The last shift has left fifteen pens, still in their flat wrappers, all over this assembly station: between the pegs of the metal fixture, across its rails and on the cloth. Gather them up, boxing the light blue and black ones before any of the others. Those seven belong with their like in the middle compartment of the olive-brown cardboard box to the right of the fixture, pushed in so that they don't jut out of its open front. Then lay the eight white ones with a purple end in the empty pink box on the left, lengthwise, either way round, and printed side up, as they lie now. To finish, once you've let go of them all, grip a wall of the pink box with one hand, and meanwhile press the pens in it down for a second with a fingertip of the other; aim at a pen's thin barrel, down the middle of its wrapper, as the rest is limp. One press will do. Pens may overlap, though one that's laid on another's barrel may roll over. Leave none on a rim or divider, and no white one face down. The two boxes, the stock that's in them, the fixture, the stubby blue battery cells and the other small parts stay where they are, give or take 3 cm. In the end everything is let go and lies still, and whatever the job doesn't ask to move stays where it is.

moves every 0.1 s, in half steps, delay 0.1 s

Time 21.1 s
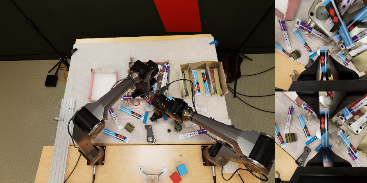C567 R512710312475592530576500565009 L496705330504600491576503565023

L464458541509500495500
L472472529508500497500
L480484520
L485490517504502499500
L487492516
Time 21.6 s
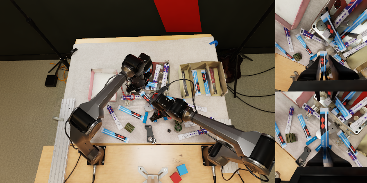C567 R512710312475592530576500565009 L491700335507600495575498566023

L489494511
L492494509
L493494508
L495494507
L495494507
L495496507
L495496507
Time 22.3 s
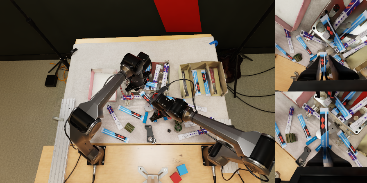C567 R512710312475592530576500565009 L491700336508600496575497566023

L495498504
hold
hold
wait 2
R513498507498504501492 L486502496500502500500
R528494516498508501492 L470502491501504502500
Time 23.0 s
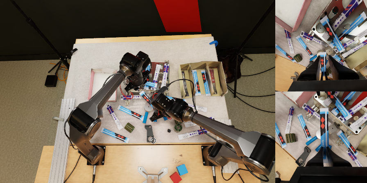C567 R513709312475592530576500565009 L489699336508600496576497565023

R563490532498518501492 L433504479505506506500
R594488545497526502492 L402506473509510508500
R619490551494534502492 L377506467511512511500
R629490554493536501492 L364506467513514513500
R632492554491536502492 L360508465516516513505
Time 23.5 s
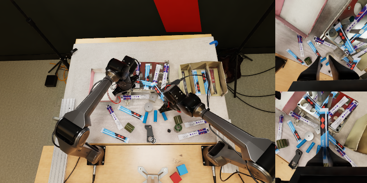C567 R530705323479591536587501549009 L470698330504600500580497560023

R631494552491536502492 L360508465516518513505
R629500554492536503492 L360508465516518513500
R626500556494536505492 L360506465516518513500
R623506559495534507492 L359508463516518513500
R622514561495534507492 L359508463516518513500
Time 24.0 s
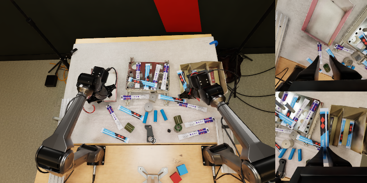C567 R557704335489591539597502523009 L441698322498599510586497551028

R606538557495530507492 L359508463516518513500
R592554555497526505492 L361508462516518513500
R556578548498516504492 L362508464516518513500
R529596541500510503492 L362506464516520510500
R508596527 L372506466515520509500
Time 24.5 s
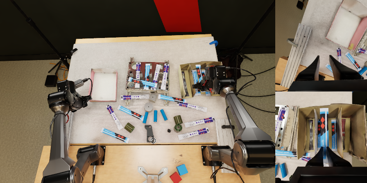C567 R574717346494592539600504505009 L408699312491597522591499542028

R501590517 L380506470516522508500
R499564508 L410506479512518506500
R499542506 L434506488511514504500
R498524501 L468508498506508501500
R499516498 L485508504503506498500
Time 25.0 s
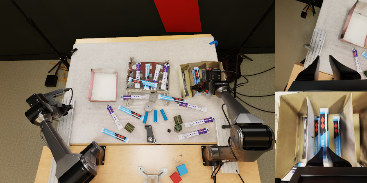C567 R574726348495591540600504505009 L392698307489595529594501534028

R498514494497500505492 L496508508
R498514494497500505492 L499508508
R499512493 L499506508
R499508496 L499506508
L499504508
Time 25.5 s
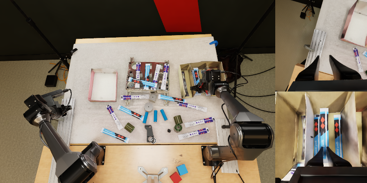C567 R574728347493592539600505505009 L392699308491595530595499532028

L499502506
hold
hold
hold
hold
R500500500500500500514
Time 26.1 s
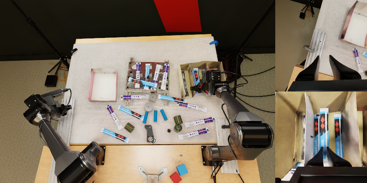C567 R574728347493592539600506505009 L392700308491595530595499532028

R500500500500500500508
R500500500500500500505
hold
hold
hold
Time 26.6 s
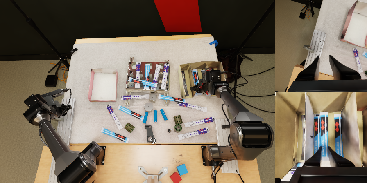C567 R574728347493592539600506505016 L392699308491595530595499532028

hold
R500488497
R502476496
R501438489
R502404483
R496386482502494499500
R491388482502486499500
R474418480499472498500
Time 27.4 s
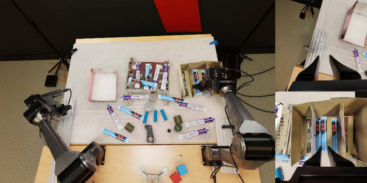C567 R574713345492592539600506507016 L392699308491595530595499532028

R461444480499460498500
R450466481500452497507
R442474482502446499507
R439476484503444498507
R438474486503444498500
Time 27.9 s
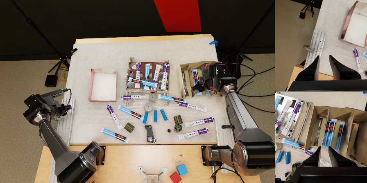C567 R565707341481592533592506538024 L392699308491595530595499532028

R438476486503444498505
R439480484504444499500
R439484484504444499500
R441490483502444499500
R439492484502444499500
